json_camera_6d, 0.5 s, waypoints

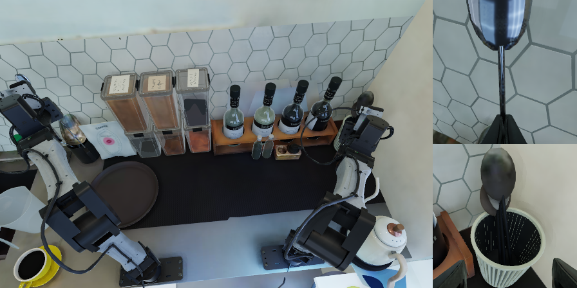R 482 -54 807, 51 -42 75, 86 31 -41, 60. L -542 -127 755, -43 -56 71, 87 -46 16, 4. Camera 888, -3 -57 -82
{"right": {"position": [0.482, -0.054, 0.807], "rotation": [0.055, -0.853, -0.520, 0.857, 0.308, -0.414], "gripper": 0.060}, "left": {"position": [-0.542, -0.127, 0.755], "rotation": [-0.238, -0.684, -0.690, 0.872, -0.463, 0.158], "gripper": 0.004}}

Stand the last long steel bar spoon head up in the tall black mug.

{"right": {"position": [0.482, -0.054, 0.807], "rotation": [0.054, -0.853, -0.520, 0.856, 0.307, -0.415], "gripper": 0.060}, "left": {"position": [-0.579, -0.153, 0.739], "rotation": [-0.197, -0.619, -0.760, 0.864, -0.475, 0.164], "gripper": 0.000}}
